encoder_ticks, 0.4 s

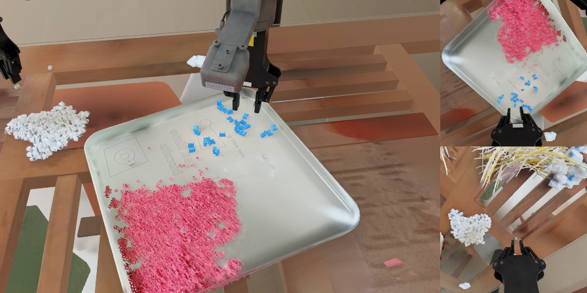R joints 35 56 -59 -78 131 42 -58, 383 -360 30, 0 0 -100, -40 -91 0, 14. L joints -54 20 90 -78 -137 29 68, 374 50 31, 1 -1 -100, -6 -100 1, 26. Camera 828 114 432, -65 -16 -74, -22 98 -1
2443,2686,1372,1159,3539,2528,1390,14,1433,2276,3066,1162,488,2381,2822,26

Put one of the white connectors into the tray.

2444,2673,1362,1184,3498,2560,1431,14,1440,2268,3072,1182,502,2384,2804,14
